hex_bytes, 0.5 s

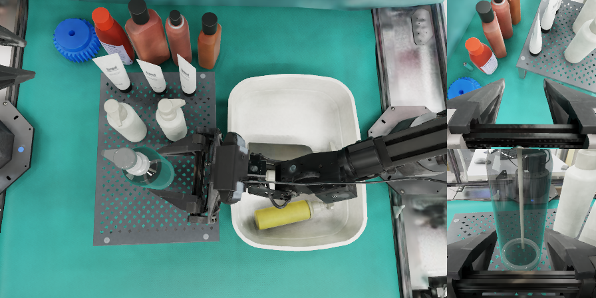R -82 509 56, -98 17 8, 8 -1 100, 54. L -270 414 206, 68 68 27, 36 0 -93, 46. Camera 691, 5 98 18, 100 -5 0

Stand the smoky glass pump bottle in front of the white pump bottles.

7F880480E7F27FD803C9D80080080080080080049E
